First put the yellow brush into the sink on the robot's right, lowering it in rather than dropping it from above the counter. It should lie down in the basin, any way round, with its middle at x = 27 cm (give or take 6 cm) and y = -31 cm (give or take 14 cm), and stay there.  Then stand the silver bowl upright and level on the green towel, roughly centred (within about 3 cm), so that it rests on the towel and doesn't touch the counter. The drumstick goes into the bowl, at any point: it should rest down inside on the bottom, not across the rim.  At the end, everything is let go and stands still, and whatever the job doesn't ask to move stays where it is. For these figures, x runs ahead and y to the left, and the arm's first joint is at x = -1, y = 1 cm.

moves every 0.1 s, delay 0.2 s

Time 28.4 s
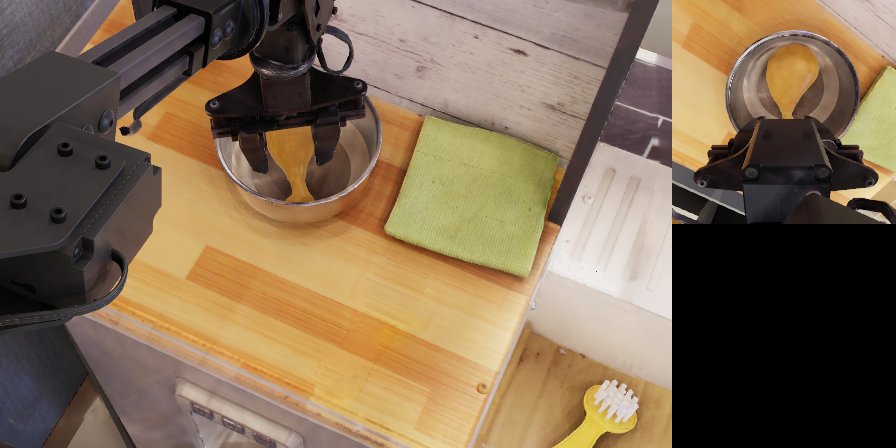C561 R493638343503600501401503485031

R479505505500498494500
R488509503
R493514502
R495514500
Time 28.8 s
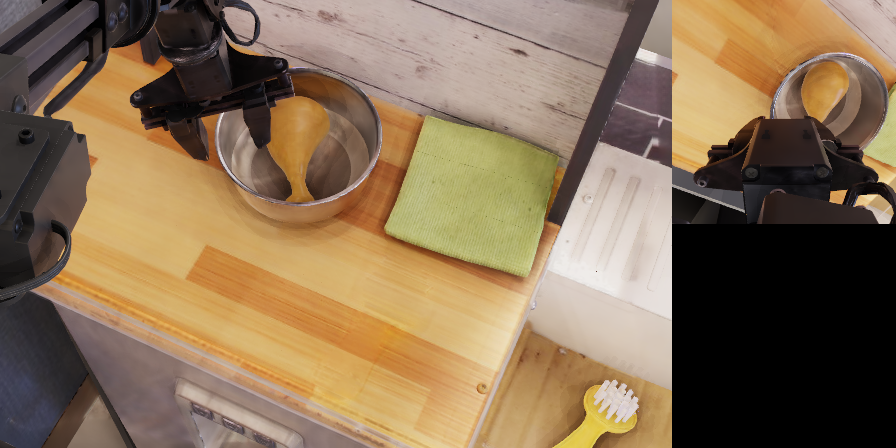C561 R484638345514599502402514483031

R496511500
R497510499
R498509499
R498509499
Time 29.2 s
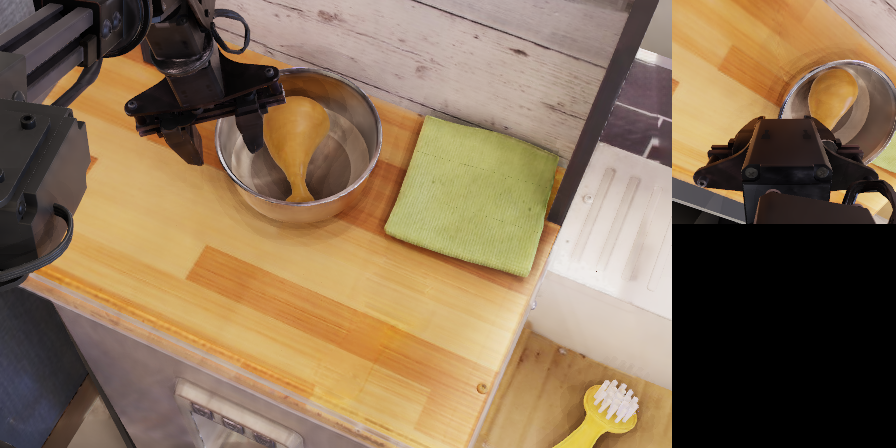C561 R483641346514599504403515483031

R498509499
R498509499
R498507499
R498504499
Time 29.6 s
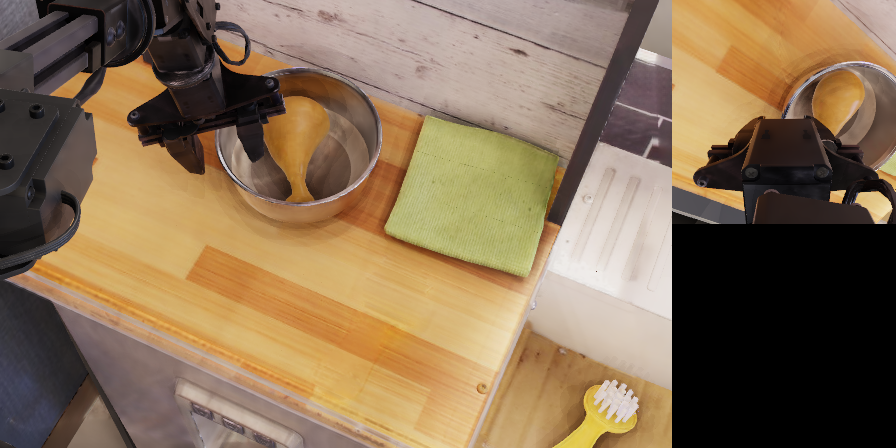C561 R483644346514599504403515483031

R498502500
R498501500
hold
hold
R499502500
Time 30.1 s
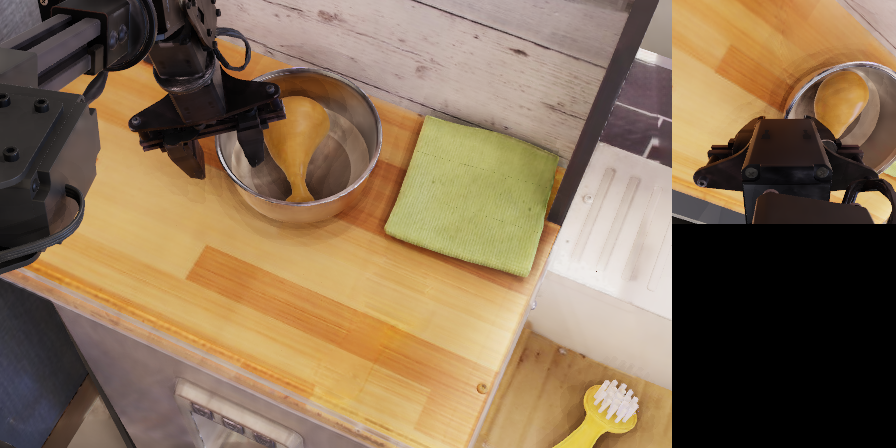C561 R483645346514599503403515483031

hold
hold
hold
hold
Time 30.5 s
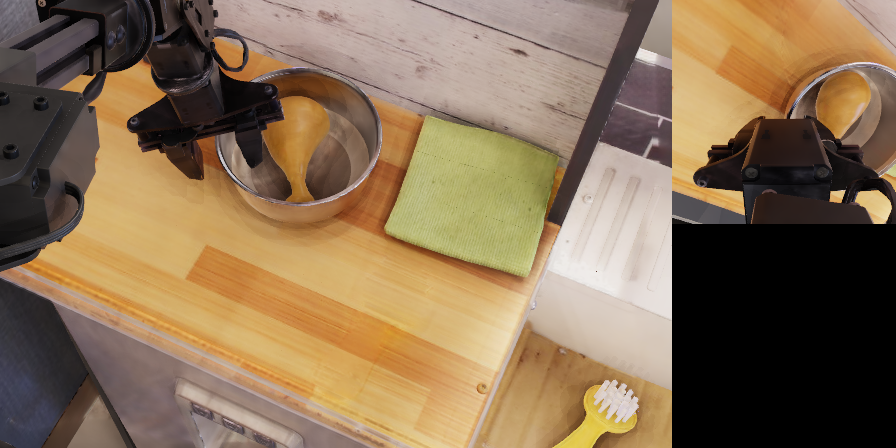C561 R483646346515599503403515483031

R499500500500500500468
R499500500500500500468
R500500500500499500484
R500499500500500500494
R500500500500500500494
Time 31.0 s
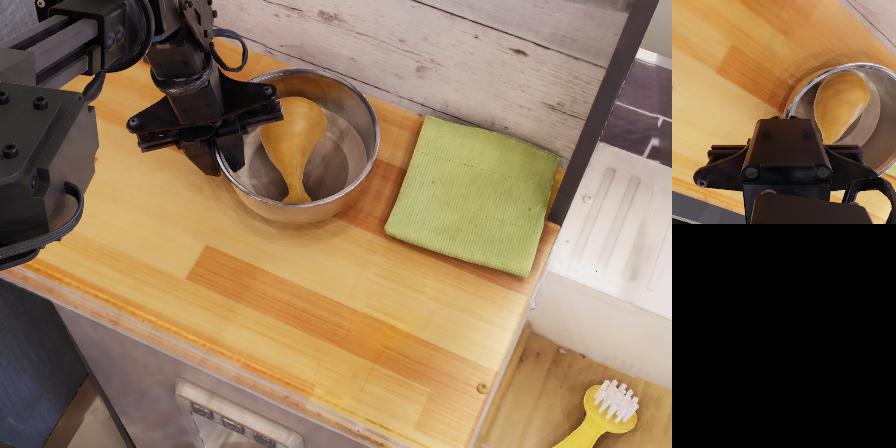C561 R482646346515599503403515483007

R500500500500500500494
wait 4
R502487501
R505473501
R517473498
R529476496
R529480495
R532487492
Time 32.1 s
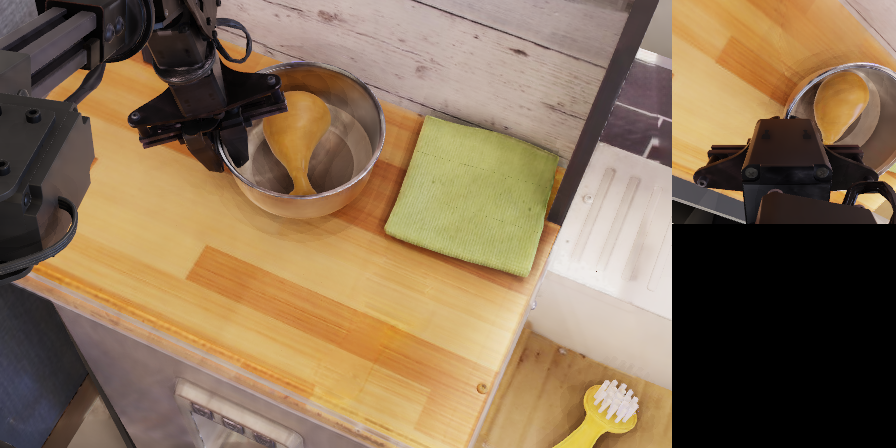C561 R485642344515599501403515480007

R535492490
R528493492
R527495493
R528497494
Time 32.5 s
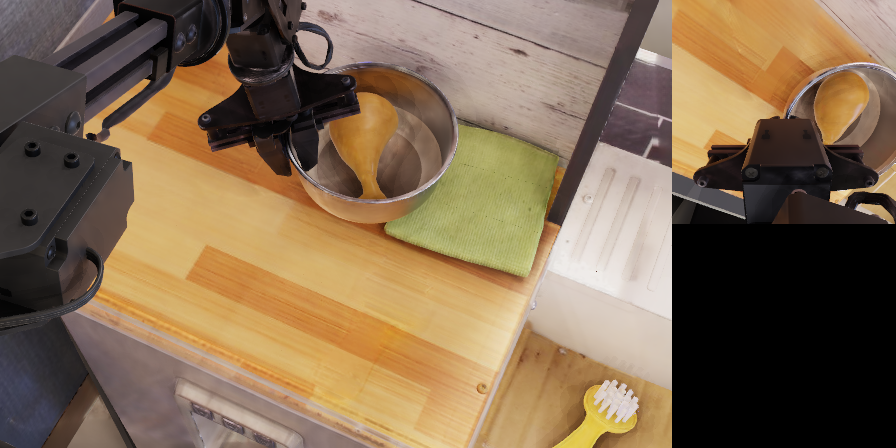C561 R497639341515599500403515481007

R522497495
R520501495
R518502497
R516503498
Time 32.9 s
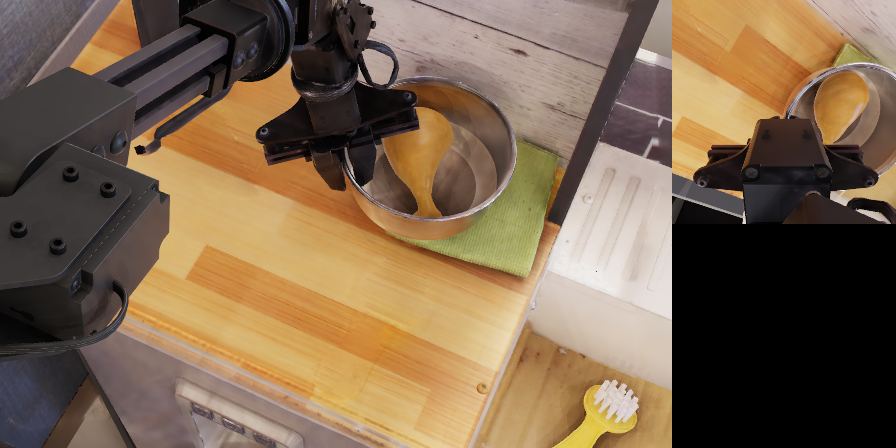C561 R505639338515599500403515482007

R514501498
R510503500
R507504502
R506503501
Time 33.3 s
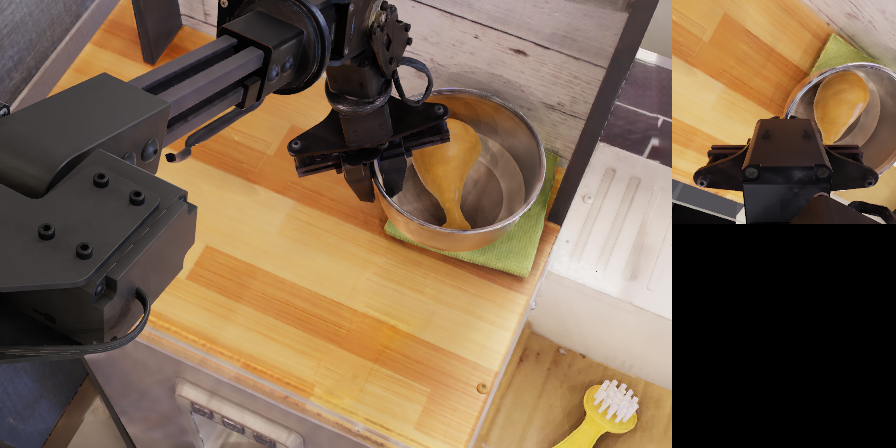C561 R510640337515599500403515482007

R505503501
R505504501
R505503501
R503501500
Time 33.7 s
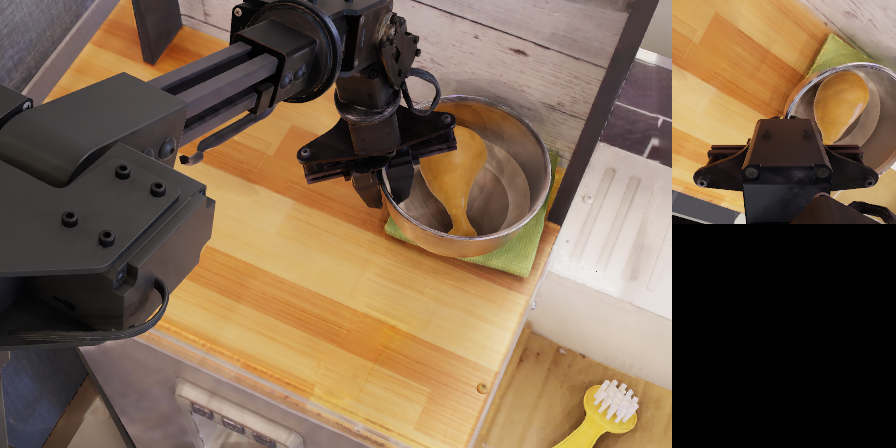C561 R511642337515599501403515483007

R503500500
R503499501
R503499500
R503499500
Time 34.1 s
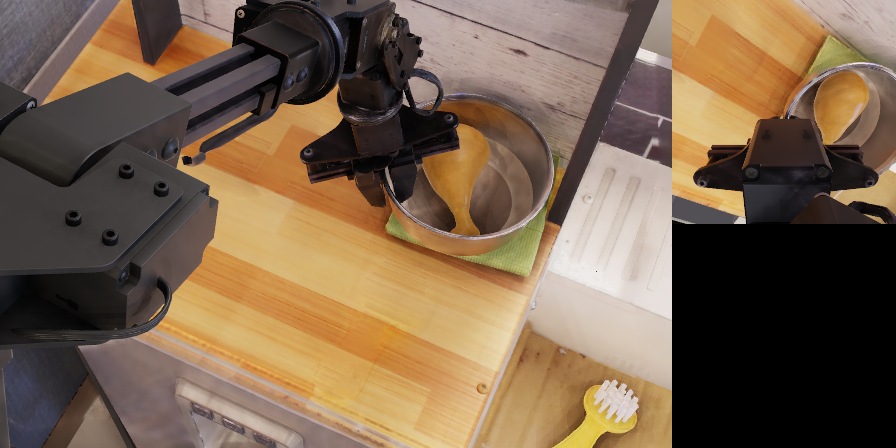C561 R511643338516599502403516483007

R503499501
hold
hold
hold
hold
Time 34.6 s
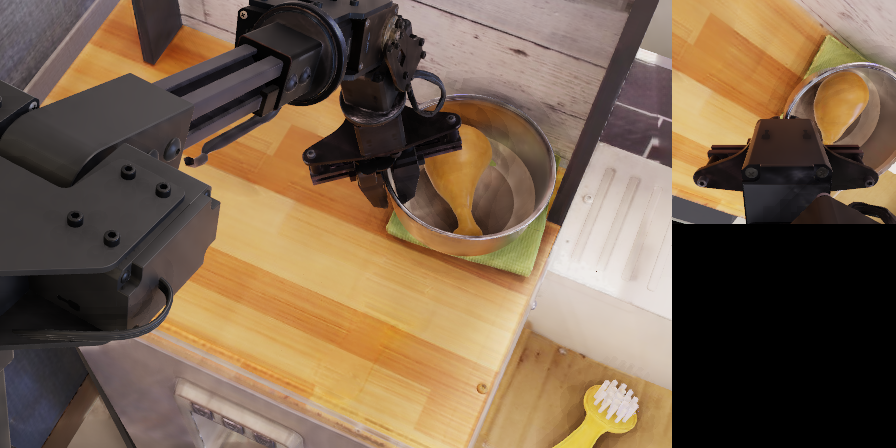C561 R512643337516599502403516482007

hold
R500499500501500500522
R500499500501500500522
R500500500500500500515
hold
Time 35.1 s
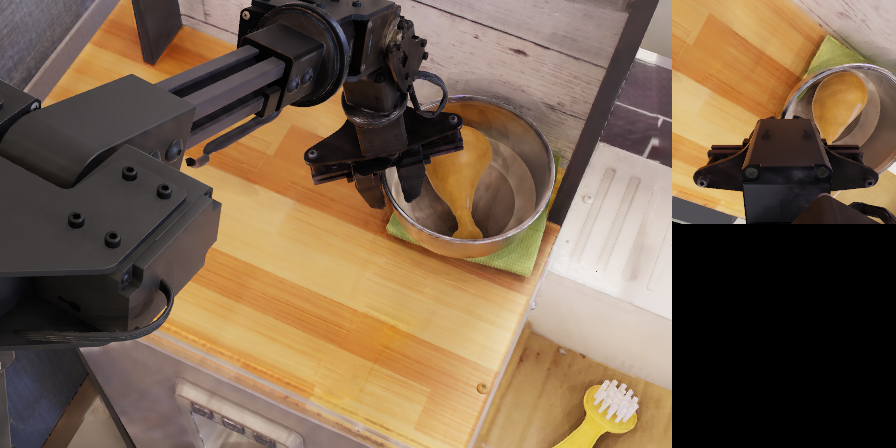C561 R512643337515599503403516483012

hold
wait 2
R500487500
R499474500
R499467500
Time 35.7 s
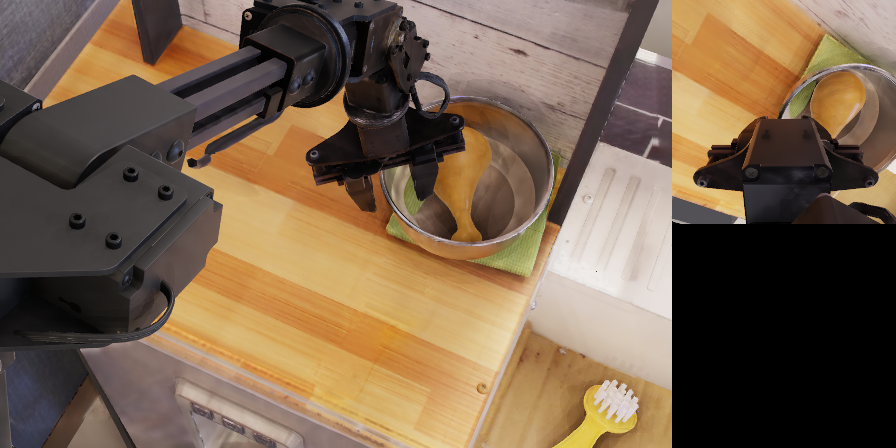C561 R512643337515599503403516483027

R499463501
R496466500
R494470499
R492474499
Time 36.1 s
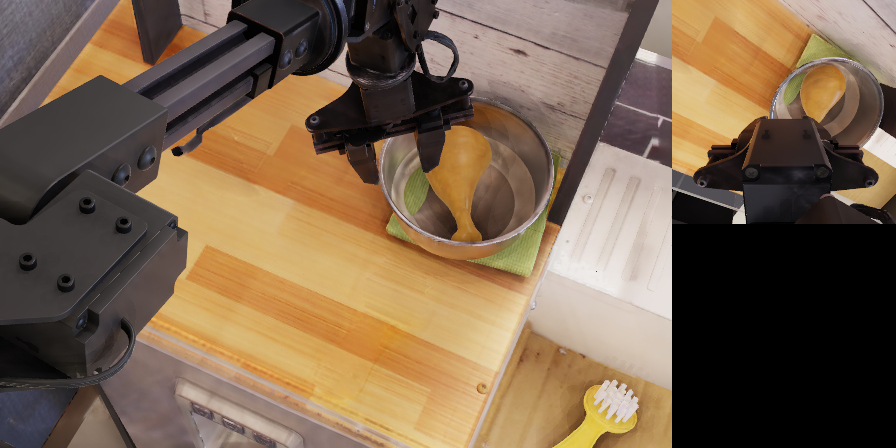C561 R512632337515599502403515483027

R492476500
R494486501
R497494501
R497498500
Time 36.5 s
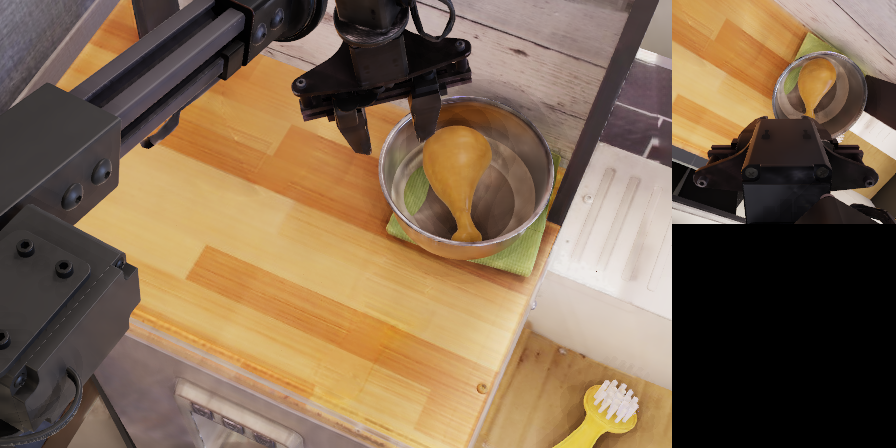C561 R511623337516599503403516484027

R498499500
R498498500
R498498500
hold
hold
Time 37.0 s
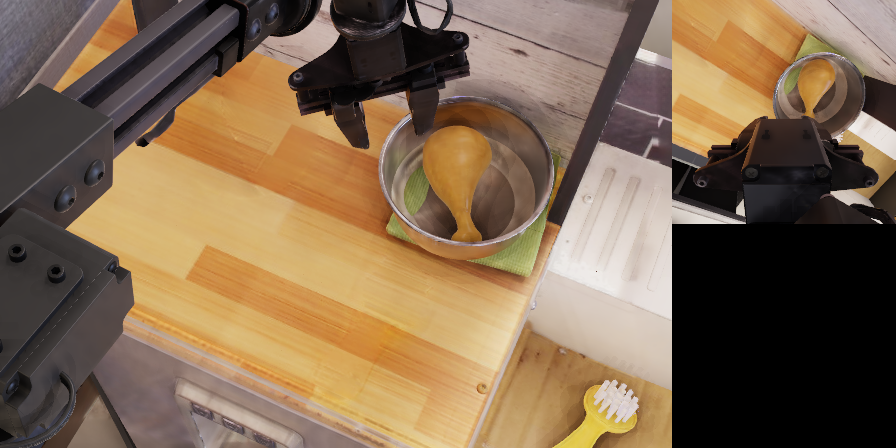C561 R510622337516599503403516483027

hold
hold
hold
hold
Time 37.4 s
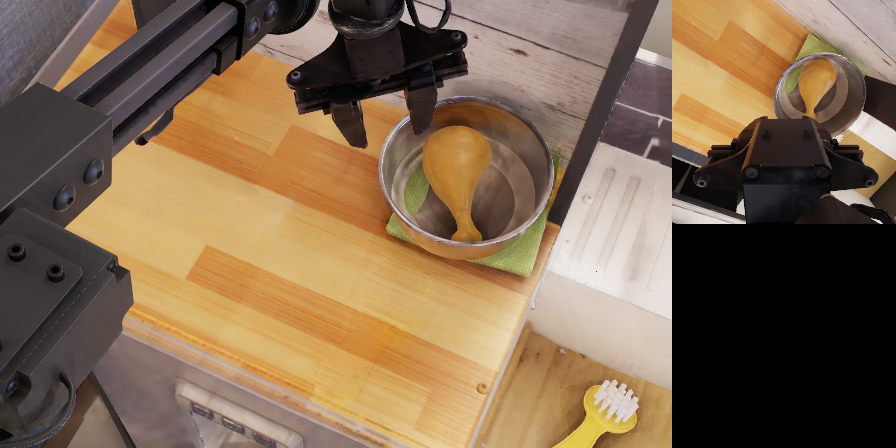C561 R510622337515599502403516483027

hold
hold
hold
hold
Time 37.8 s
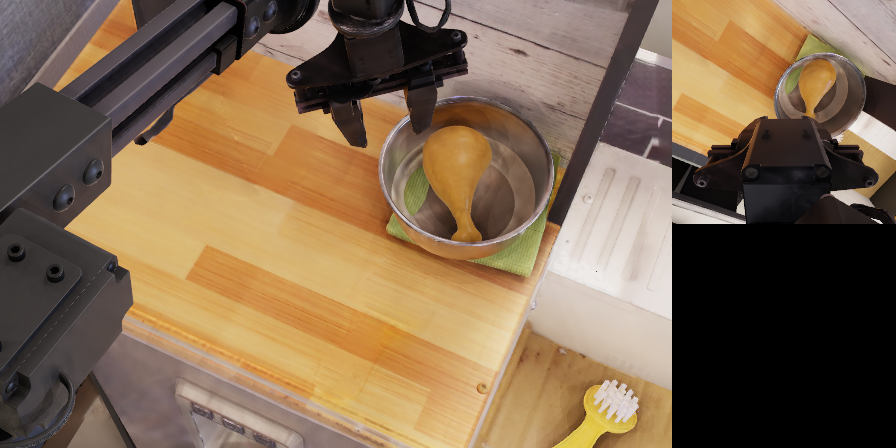C561 R510622337515599502403516483027

hold
hold
hold
hold
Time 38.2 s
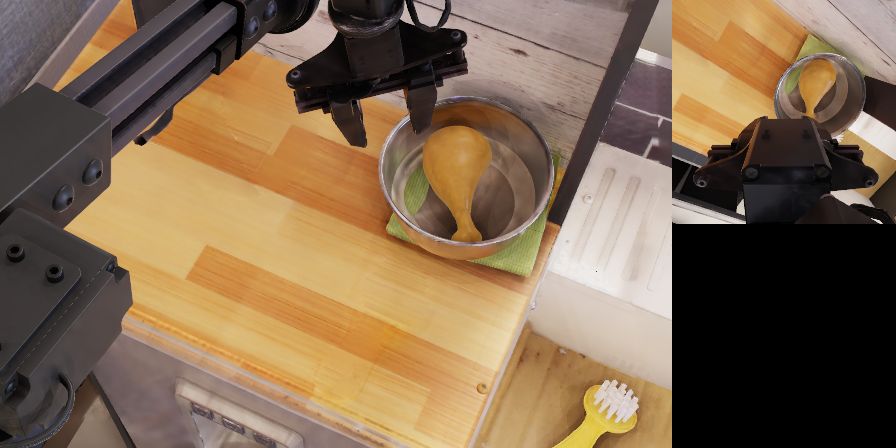C561 R510622337515599502403516483027

done
